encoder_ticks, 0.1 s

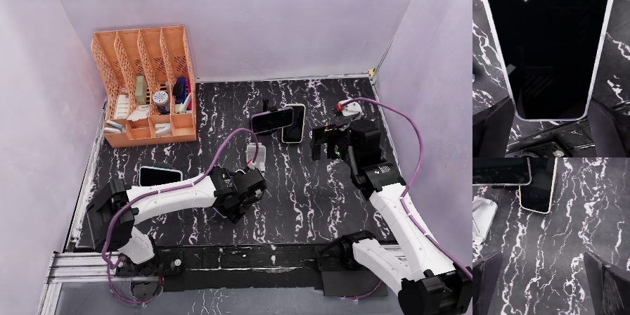R joints 13 52 46 -21 -1 0, 300 -237 223, 87 19 -45, 22 -98 1, 87. L joints -66 90 64 -54 -22 -20, 157 75 94, 41 2 -91, -63 -72 -30, 76. Camera -183 17 957, 50 1 -86, -2 -100 -3
2197,2634,2569,1812,2042,2049,87,1292,3070,2774,1429,1793,1818,76

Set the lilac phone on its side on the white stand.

2197,2634,2569,1812,2042,2049,89,1286,3096,2804,1550,1607,2061,34
